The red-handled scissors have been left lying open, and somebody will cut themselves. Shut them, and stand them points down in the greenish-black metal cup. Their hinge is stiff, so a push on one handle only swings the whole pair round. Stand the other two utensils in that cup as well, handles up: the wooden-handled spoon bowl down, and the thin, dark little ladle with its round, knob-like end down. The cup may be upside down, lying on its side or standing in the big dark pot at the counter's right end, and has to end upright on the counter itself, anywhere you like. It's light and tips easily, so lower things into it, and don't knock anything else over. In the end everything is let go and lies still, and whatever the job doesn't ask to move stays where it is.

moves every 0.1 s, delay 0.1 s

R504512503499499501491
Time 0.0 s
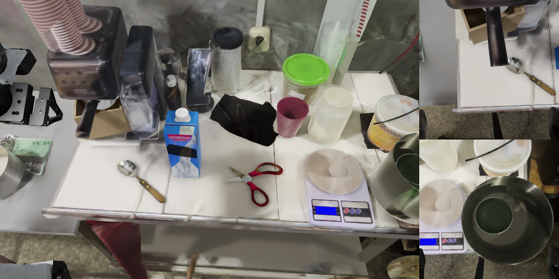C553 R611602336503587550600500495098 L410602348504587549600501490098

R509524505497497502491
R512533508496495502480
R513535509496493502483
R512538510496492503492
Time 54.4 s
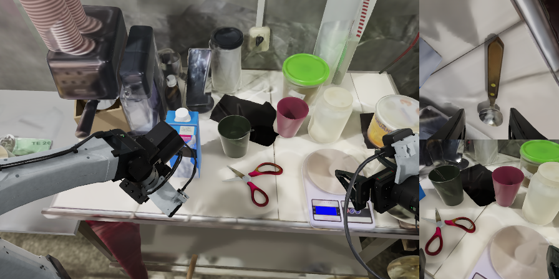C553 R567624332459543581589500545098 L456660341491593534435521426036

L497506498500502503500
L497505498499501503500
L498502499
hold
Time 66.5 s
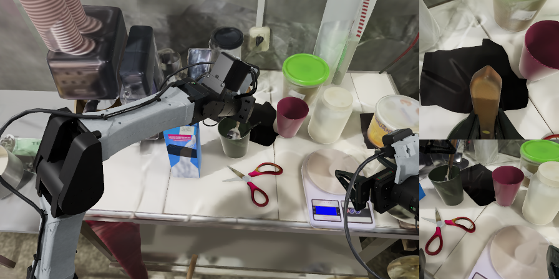C553 R567625332459543581589500545098 L516639387539567563585501447015

L498505498
L498505498
L498502499
L498503499
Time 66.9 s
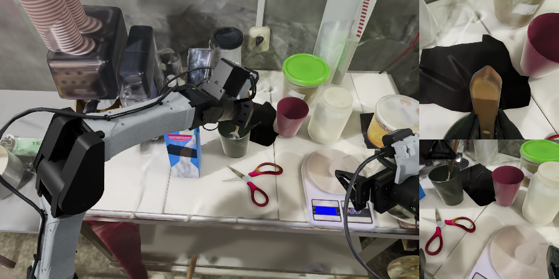C553 R567625332459543581589500545098 L516642387539567563585501447015

L499504499
L498507498
L498506498
L498503498
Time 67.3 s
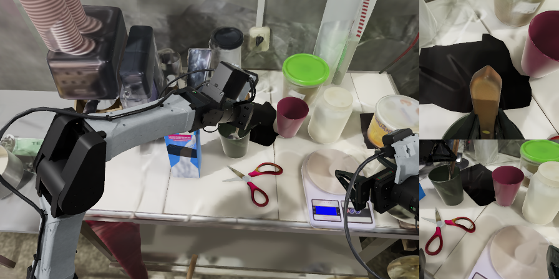C553 R567625332459543581589500545098 L516644387540566564585500447015

hold
hold
hold
L499500499500500501514
L499499499500500500514
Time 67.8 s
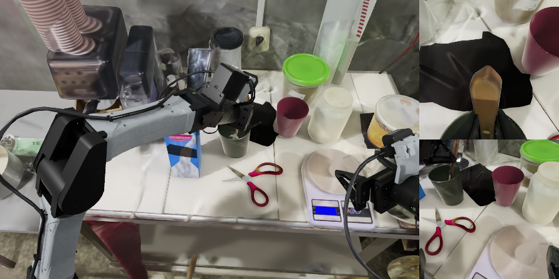C553 R567625332459543581589500545098 L516645387539566564585501447015

L500498500500500500511
hold
hold
hold
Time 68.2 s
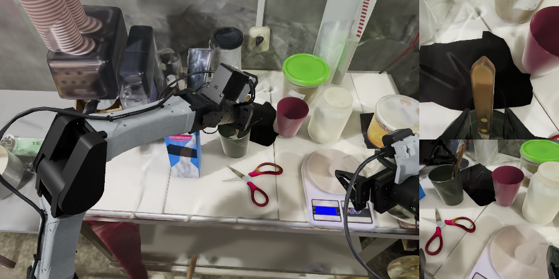C553 R567625332459543581589500545098 L516645387539567564585501447027

hold
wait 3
L500498500
L500498500
hold
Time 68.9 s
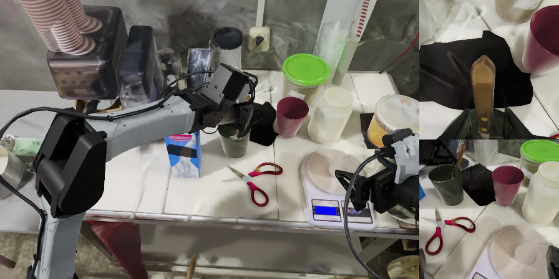C553 R567625332459543581589500545098 L515645387539567563585501447027

hold
hold
hold
L500492496
L499483492
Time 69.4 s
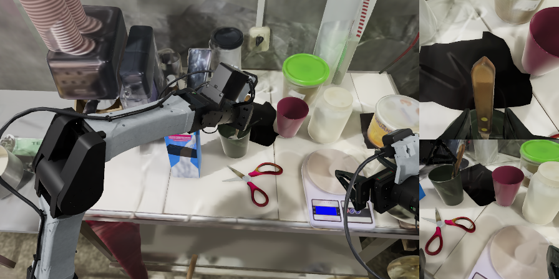C553 R567625332459543581589500545098 L515644387539567563585501447027

L502467483
L506453477502501499500
L508453470501506500512
L509459462500511502512
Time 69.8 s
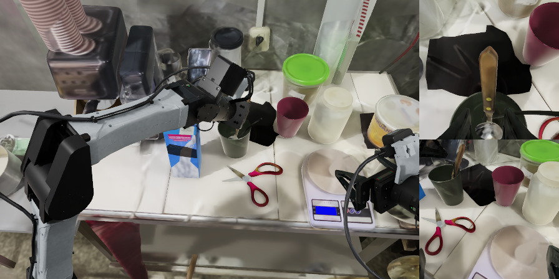C553 R567625332459543581589500545098 L512637382536570562585503447030

L508474467499512503505
L509489466498516505510
L510500463497520507510
L512511458496524509512
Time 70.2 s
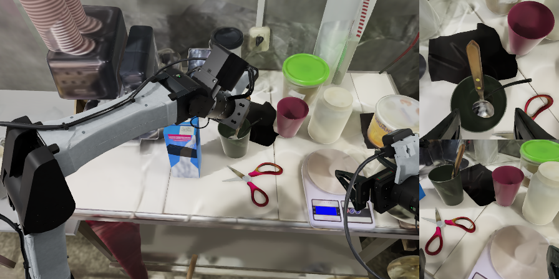C553 R567625332459543581589500545098 L511628372538573558580506440046

L513519456495526510508
L513531455494527512511
L514538456493528513507
L514541456493528512510
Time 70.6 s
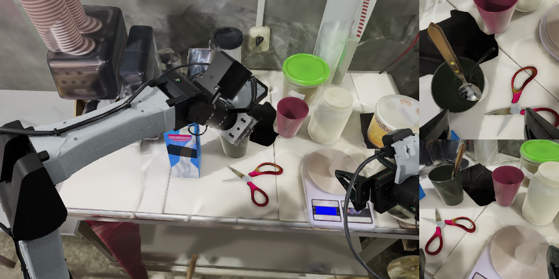C553 R567625332459543581589500545098 L513631362541578547565511425061

L515542458494528512507
L515547459493528513509
L515549460493528513506
L515555463492528514508
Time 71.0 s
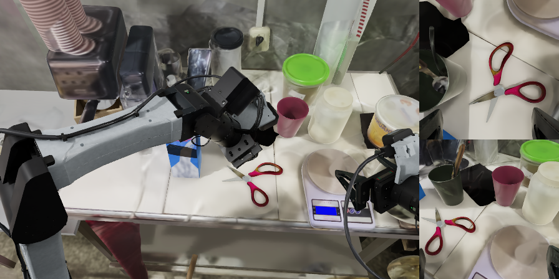C553 R567625332459543581589500545098 L515637353542583536547514413072

L514561465491528515505
L515560469490528515506
L517553473491528513500
L522544482492528510500
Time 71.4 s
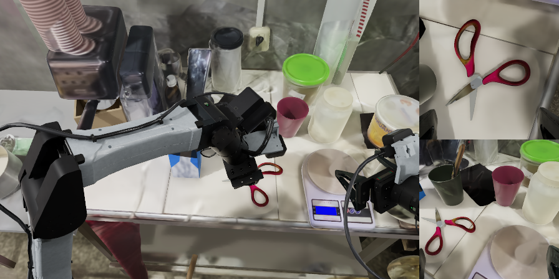C553 R567625332459543580589500545098 L517651345535592519520513403081

L523537488493527508500
L520529490494521505500
L517528493494519504500
L515525495494517504500
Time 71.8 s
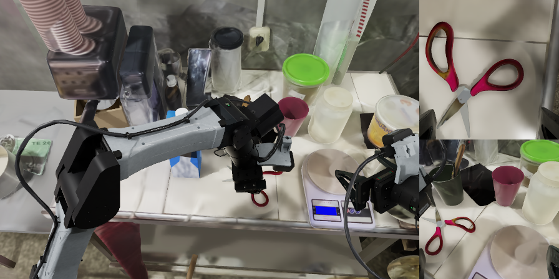C553 R567625332459543581589500545098 L521657344530595509500509400082

L516526497494516504500
L513528496494514504500
L511526496494511503500
L509525496494510503500
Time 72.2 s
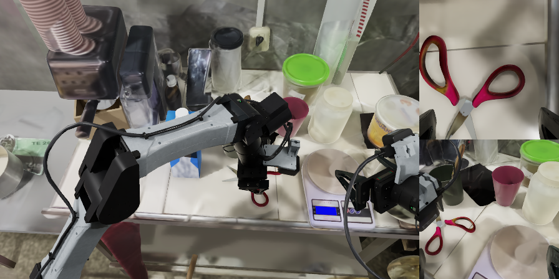C553 R567625332459543580589500545098 L524659344527596503486507401082

L509524497494510502500
L509526498493510503500
L507526498493509503500
L506525498494506502500
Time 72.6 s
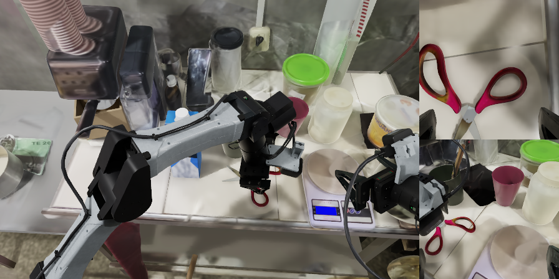C553 R567625332459543580589500545098 L526661345525597499477505403082

L504523496495504501500
L504520495495503501500
L504520494494503501500
L504520494494502501500
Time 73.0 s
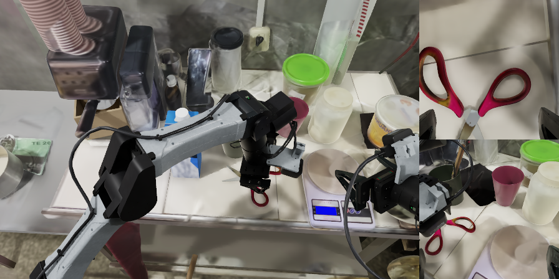C553 R567625332459543580589500545098 L527662346524597499475505403082

L503521494494502502500
L501520495495502502500
L501512496497501501500
L501502498
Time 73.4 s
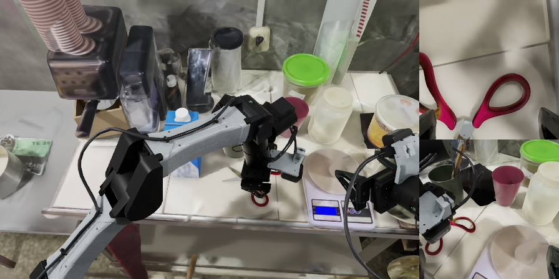C553 R567625332459543580589500545098 L527667345523597494473500404082

hold
hold
hold
hold
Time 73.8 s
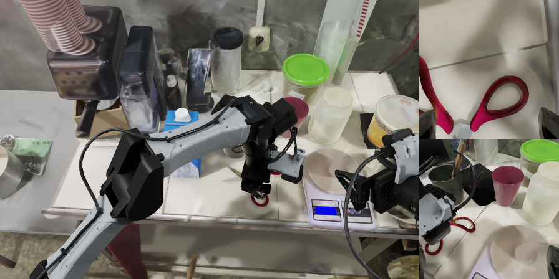C553 R567625332459543580589500545098 L527667344523597493473499404082

L501505507
L501511513502500501500
L502516517
L501519517502500502500
L500517515502500503500
L500510511502500502500
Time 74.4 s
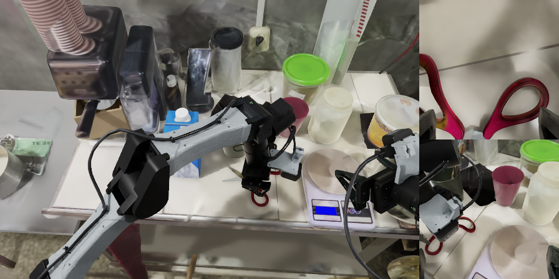C553 R567625332459543580589500545098 L528671348523597493473500404082

L499509508502500502500
L498509506503500502500
L498511506502500502500
L497513505502500503500
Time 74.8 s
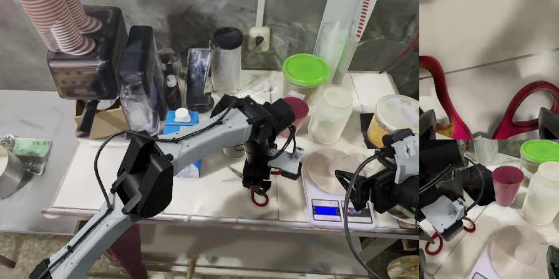C553 R567625332459543580589500545098 L529673350524597494473501404082

L495517504501499504500
L495517504501499503500
L494515503501499503500
L492513502501499504500
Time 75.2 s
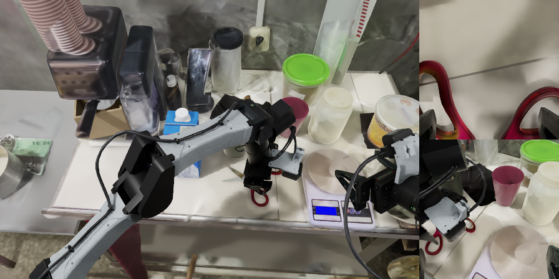C553 R567625332459543580589500545098 L530675351525597495473502404082

L493508502501499504500
L494506502501499503500
L495505502501499503500
L494506502501500503500
L495505502501500503500
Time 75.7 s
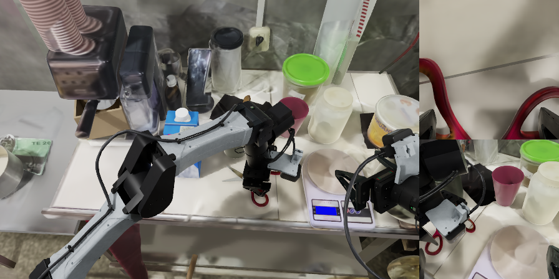C553 R567625332459543580589500545098 L529676351524597495473501404082

L496505501
L497504500
L498504500
L498503499
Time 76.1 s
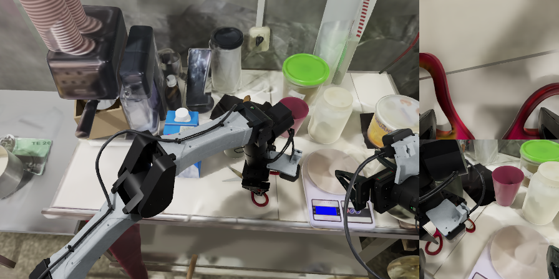C553 R567625332459543580589500545098 L529677352522597496473502404082

L499502499
hold
hold
hold
L500499497500497501490
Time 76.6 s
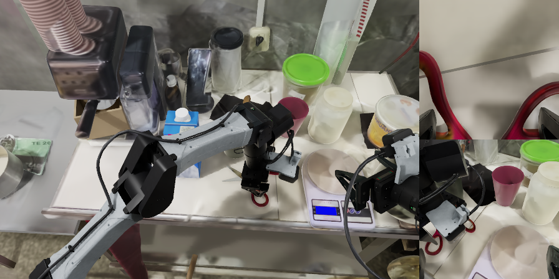C553 R567625332459543580589500545098 L528678351521598496473501404082

L498499494499494502490
L497500491500490504474
L497498488500489505478
L496497488500488506490
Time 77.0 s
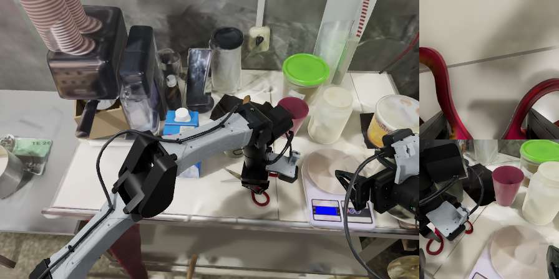C553 R567625332459543580589500545098 L527678351519598496477500403057

L498497486500490505500
L498497484501491507478
L498497483501491509478
L499497484501491508490
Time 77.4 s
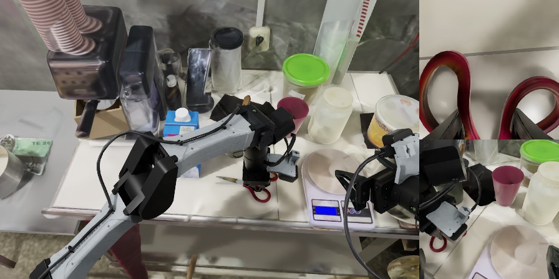C553 R567625332459543580589500545098 L525678349513599498487499401036

L507497491503493503488
L507497495503494501488
L507497496502496500475
L507497496501498500480
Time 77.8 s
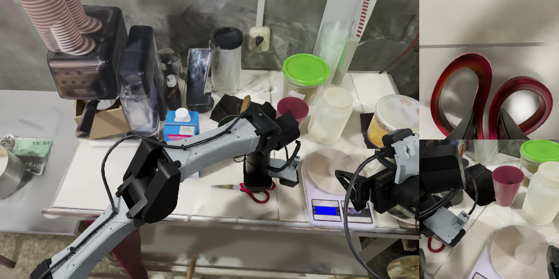C553 R567625332459543580589500545098 L524678347507600498492499400018

L507497496501499499484
L508497496502499499484
L506497496501499499484
L505497496
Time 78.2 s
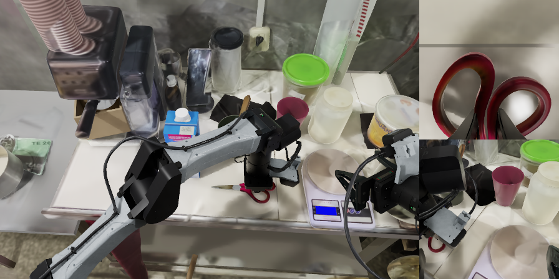C553 R567625332459543580589500545098 L524678346506600499494499400016

L504497498
L502497501
L501497503
L500498502
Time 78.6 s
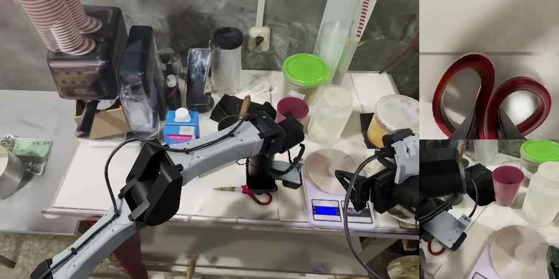C553 R567625332459543580589500545098 L525678345506600499494500400016

L500499502
L499499502
L499499502
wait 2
L497488498
L494477495
L491462498503496495490
L490447502507491490490
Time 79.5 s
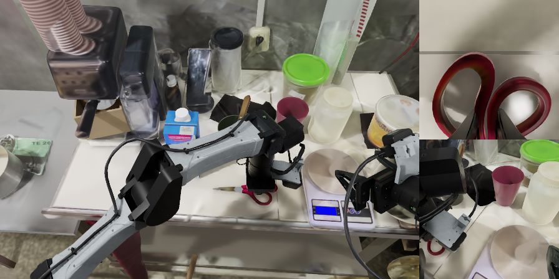C553 R567625332459543580589500545098 L525678345506600499494499400016

L491437507511487485490
L491435512512484483490
L487445516511482484490
L484455519510481485490
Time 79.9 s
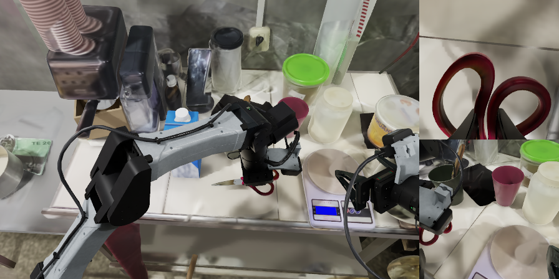C553 R567625332459543580589500545098 L524662346522597511505510401016

L483460521510480486490
L483459522510480486490
L485456523511480485490
L485455524512480484490
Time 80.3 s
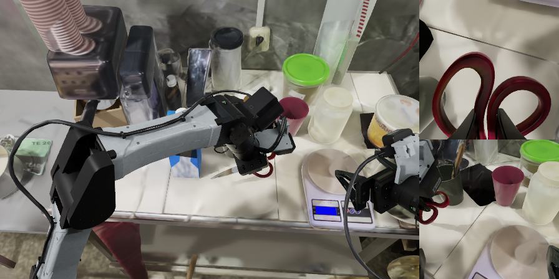C553 R567625332459543580589500545098 L522652352534590527525519405016

L484456525512480485490
L483457526511480485490
L483458527511481485490
L483459527512480485490
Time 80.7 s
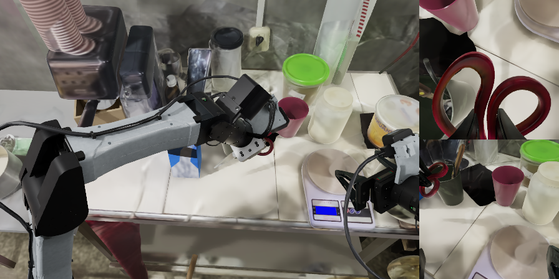C553 R567625332459543580589500545098 L521640360543579545545524414016

L483459526512480485490
L482460525512480485490
L481462524512480484490
L480463524512480484490
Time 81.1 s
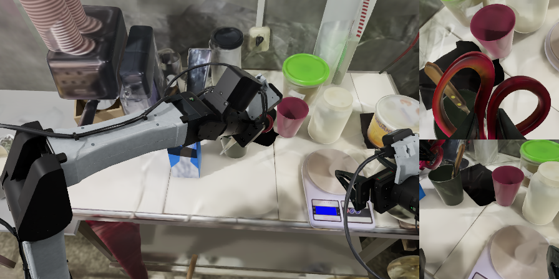C553 R567625332459543580589500545098 L520630368546563562563525427016

L479465522511480484490
L479467521511480484490
L479470519511480484490
L479472517511479484490
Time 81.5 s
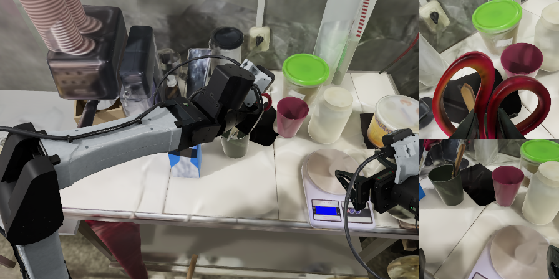C553 R567625332459543580589500545098 L519621375544546577579521442016

L479477514511480484490
L479480510512480484490
L480488507511481485490
L482493506510481486490
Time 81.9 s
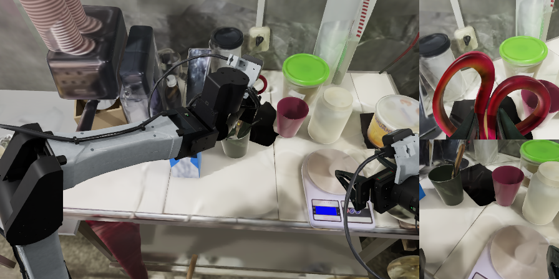C553 R567625332459543580589500545098 L516615381536526590591511460016

L487503501506486491490
L490514499502491497490
L493523499499494501490
L496524499499496502490
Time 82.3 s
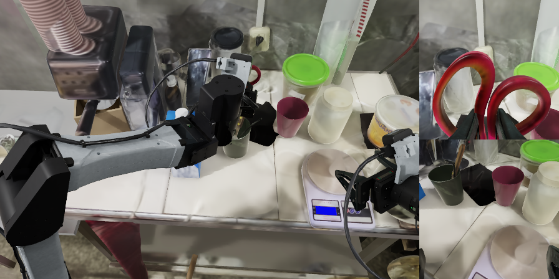C553 R567625332459543580589500545098 L512612383527514595596503473016

L498521498499497501490
L498520498
L499518497
L499515497
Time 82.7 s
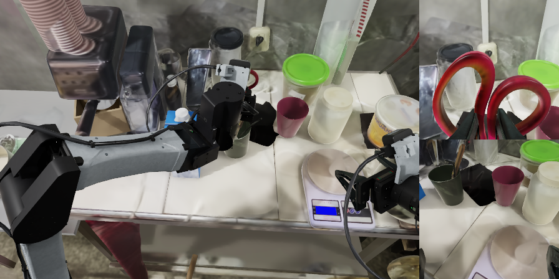C553 R567625332459543580589500545098 L512616383524513596597502475016

L499513497
L500511497
L500511497
L500509497
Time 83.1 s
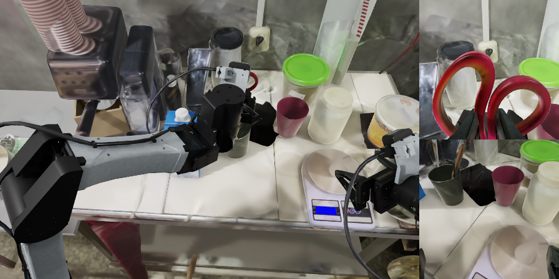C553 R567625332459543580589500545098 L512617383524514596597502476016

L500506498
L500502499
hold
hold
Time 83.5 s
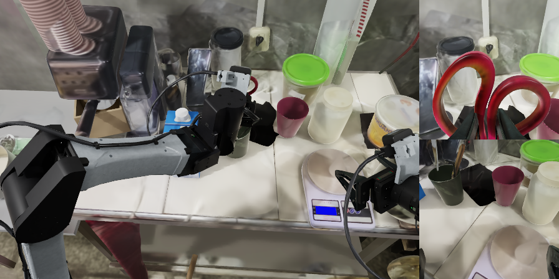C553 R567625332459543580589500545098 L512619382523515596597503476016

L499512498
L499524497
L499539497
L499544498
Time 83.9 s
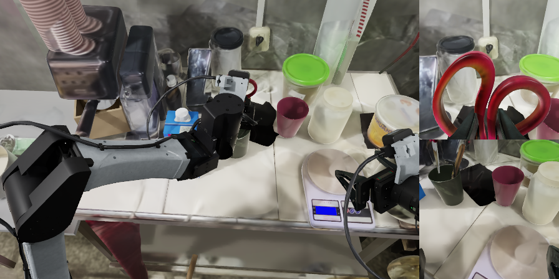C553 R567625332459543580589500545098 L511623382524513596597502476016

L499532499
L499525500
L500518500
L500519500
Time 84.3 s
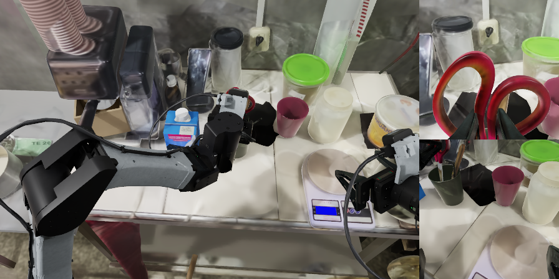C553 R567625332459543580589500545098 L511634382523514596597503476016

L500520500
L500517500
L500512500
L500509500
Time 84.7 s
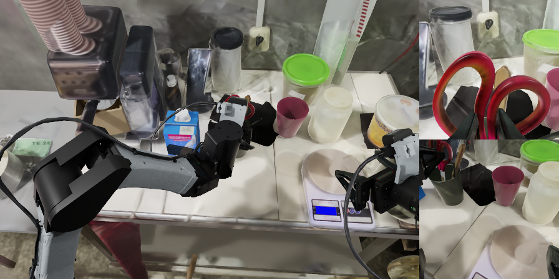C553 R567625332459543580589500545098 L511640382523514596597503476016

L500508500
L500508500
L500509500
L500510500
